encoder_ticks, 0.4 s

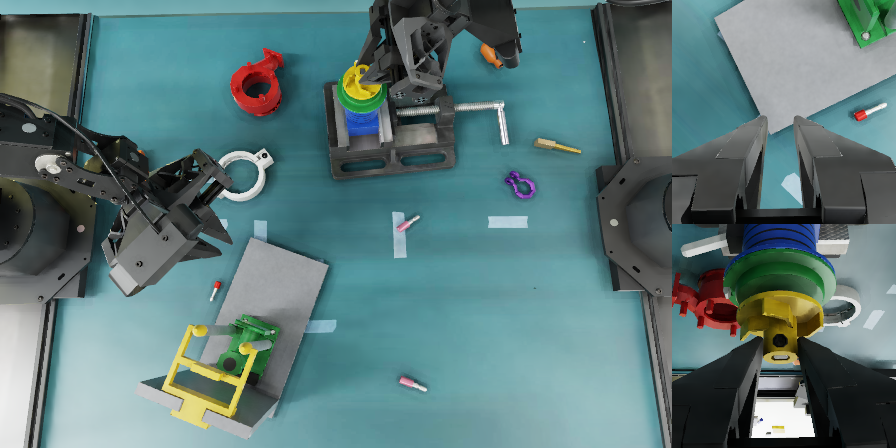R joints -29 7 12 24 49 134, 174 -30 162, -4 51 -86, -100 -8 0, 18. L joints 4 -20 48 -25 39 69, -38 154 129, -26 -43 -87, -67 72 -16, 14. Camera -142 2 673, 23 2 -97, -1 -100 -2
1715,2129,2185,2316,2600,3568,18,2090,1825,2589,1759,2488,2832,14

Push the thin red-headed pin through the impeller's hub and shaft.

1714,2138,2184,2313,2607,3570,6,2114,1896,2538,1750,2603,3048,14
